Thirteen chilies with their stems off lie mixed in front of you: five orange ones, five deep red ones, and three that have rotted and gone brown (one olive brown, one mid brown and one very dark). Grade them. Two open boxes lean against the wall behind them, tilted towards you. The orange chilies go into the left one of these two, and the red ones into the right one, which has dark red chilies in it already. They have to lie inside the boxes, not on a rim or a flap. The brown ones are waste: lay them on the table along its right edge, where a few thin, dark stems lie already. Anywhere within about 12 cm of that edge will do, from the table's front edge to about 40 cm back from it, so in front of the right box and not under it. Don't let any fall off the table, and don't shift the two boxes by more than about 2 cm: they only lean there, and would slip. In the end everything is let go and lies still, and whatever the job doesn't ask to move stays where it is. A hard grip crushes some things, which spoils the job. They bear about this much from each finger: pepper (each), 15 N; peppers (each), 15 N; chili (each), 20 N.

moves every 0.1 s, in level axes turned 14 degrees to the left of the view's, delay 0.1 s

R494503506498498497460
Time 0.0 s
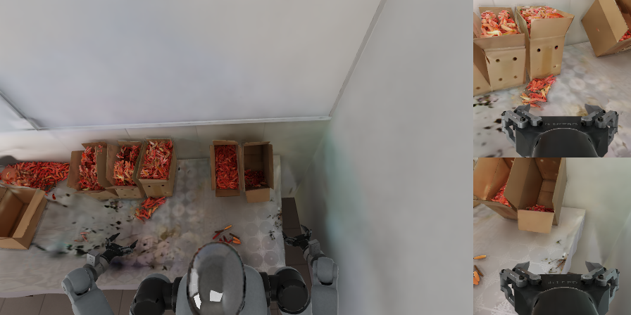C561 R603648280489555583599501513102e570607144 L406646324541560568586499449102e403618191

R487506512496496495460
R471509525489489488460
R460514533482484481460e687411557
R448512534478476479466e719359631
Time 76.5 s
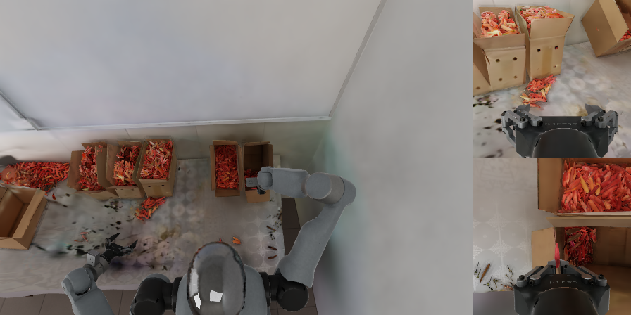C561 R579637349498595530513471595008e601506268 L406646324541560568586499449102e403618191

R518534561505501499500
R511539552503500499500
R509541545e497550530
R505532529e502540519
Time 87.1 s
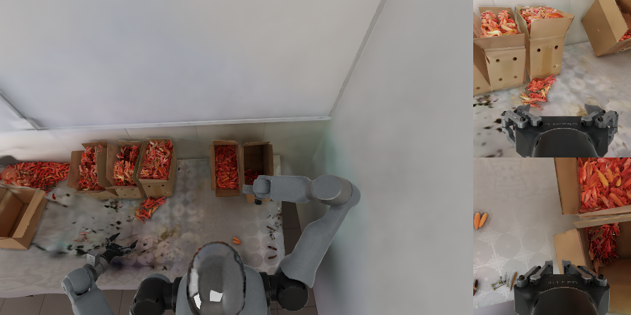C561 R567645326496598518536485592016e607513269 L406646324541560568586499449102e403618191

R454532452489515503500
R451537458490514502500
R448540462490514502500e460523542
R449542468492512502500e452524541
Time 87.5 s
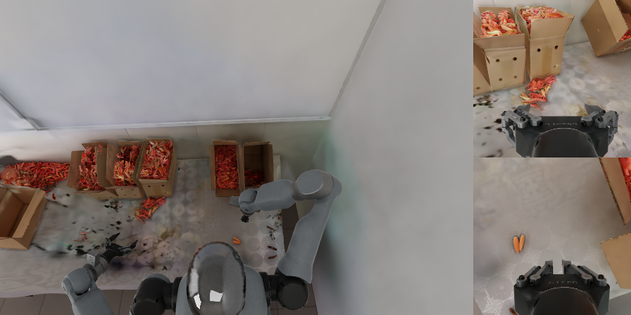C561 R550657311495600505555498583016e599519280 L406646324541560568586499449102e403618191

R456542476494509500500
R471534482496506500500
R484524489499503500500
R495512495
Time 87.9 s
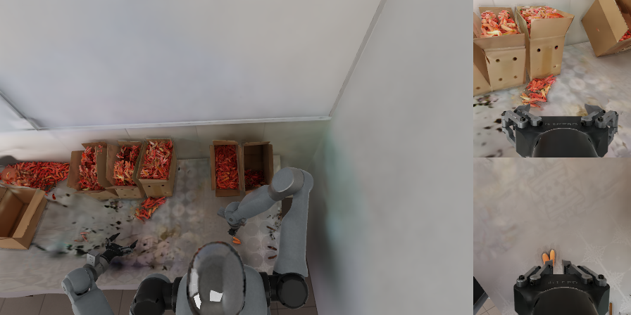C561 R535672301494600499566504575016e585529292 L406646324541560568586499449102e403618191

R498504497e503507502
Re505504500
hold
hold
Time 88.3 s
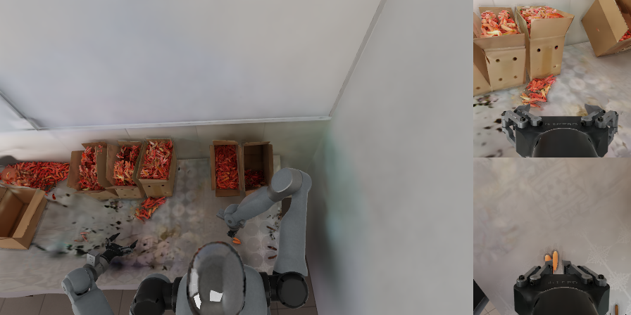C561 R534674300495600499566505575016e585533294 L406646324541560568586499449102e403618191

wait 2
R499510500500501500500
R498521500500503500500
R499527499500503500500
R500527498e506532505
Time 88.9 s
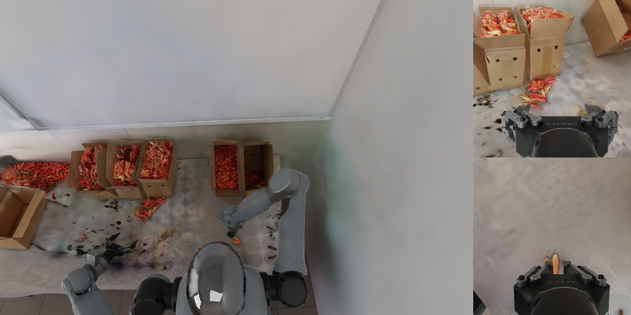C561 R534679301494600499568504573016e584537295 L406646324541560568586499449102e403618191

R501520499e509528502
R499513498
R499505500500501500495
R499502500500501500495
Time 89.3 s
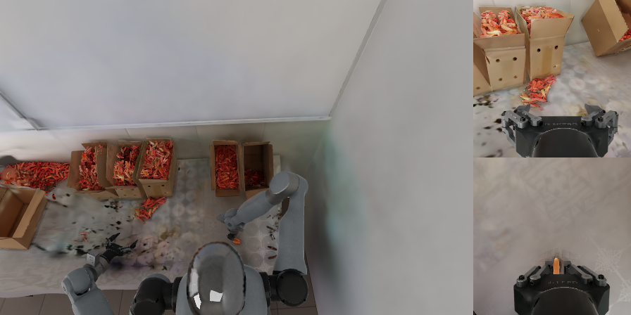C561 R534686300495600499569504573016e586545296 L406646324541560568586499449102e403618191

R499500500500501500493
R499500500500500500495
hold
hold
